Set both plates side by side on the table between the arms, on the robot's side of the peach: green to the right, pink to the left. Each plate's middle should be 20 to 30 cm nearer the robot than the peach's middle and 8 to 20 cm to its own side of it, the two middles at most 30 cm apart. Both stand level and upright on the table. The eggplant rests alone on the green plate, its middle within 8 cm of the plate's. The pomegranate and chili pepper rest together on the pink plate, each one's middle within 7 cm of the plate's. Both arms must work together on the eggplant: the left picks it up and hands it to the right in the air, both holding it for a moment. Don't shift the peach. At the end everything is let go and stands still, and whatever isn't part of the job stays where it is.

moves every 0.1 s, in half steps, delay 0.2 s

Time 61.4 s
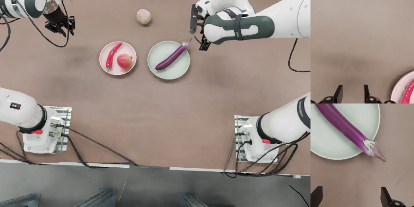C575 R556733393491600500511501599089e617601310 L395733403509599495598492519036e369599311

hold
hold
hold
hold
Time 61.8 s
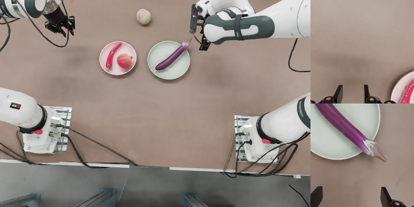C575 R556733393491600500511501599089e617601310 L395733403509599495598492519036e369599311

done
